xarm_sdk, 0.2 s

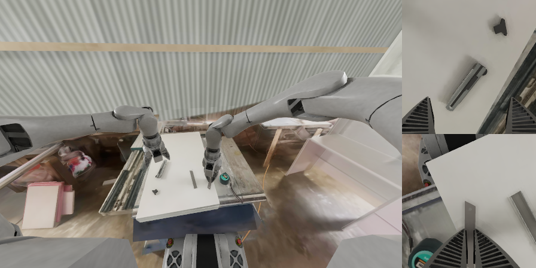R 312 -34 69, 0 1 -100, 26 97 1, 11. L 371 279 156, 22 13 -97, -50 87 0, 119. Base. Camera -114 24 674, 84 0 -55, 0 -100 0
right.set_servo_cartesian([312.2, -33.7, 69.0, 179.6, 0.0, 164.9])
right.set_gripper_position(76)
left.set_servo_cartesian([370.8, 278.9, 156.1, 179.9, 14.8, -150.2])
left.set_gripper_position(842)
base.move(0.0, 0.0, 0.0)

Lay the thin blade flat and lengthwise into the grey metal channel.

right.set_servo_cartesian([315.3, -27.0, 74.1, 179.8, 0.2, 166.3])
right.set_gripper_position(65)
left.set_servo_cartesian([370.8, 278.8, 156.2, 180.0, 14.7, -150.2])
left.set_gripper_position(841)
base.move(-0.1, 0.1, 0.0)
